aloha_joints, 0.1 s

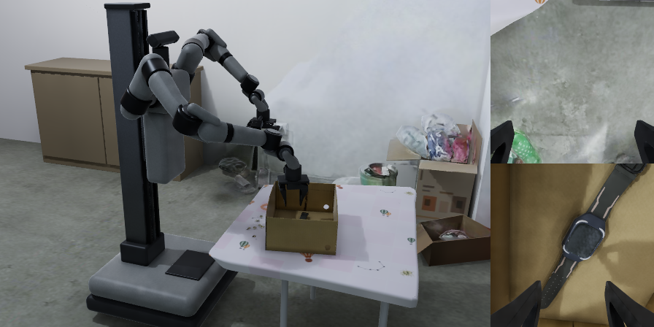R joints -55 26 -64 -79 -23 20 -72, 521 -91 102, 3 0 -100, 92 38 3, 48. L joints -61 101 -81 -129 -4 19 -55, 266 349 171, 0 0 -100, -100 -2 0, 89. Camera 917 -1654 830, -32 88 -34, 94 34 0
[-1.071, 1.768, -1.405, -2.258, -0.068, 0.328, -0.952, 0.99, -0.967, 0.462, -1.117, -1.384, -0.396, 0.349, -1.264, 0.53]

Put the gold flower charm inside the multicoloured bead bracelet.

[-1.071, 1.768, -1.405, -2.258, -0.068, 0.328, -0.952, 0.99, -1.021, 0.539, -1.140, -1.442, -0.405, 0.165, -1.294, 0.48]
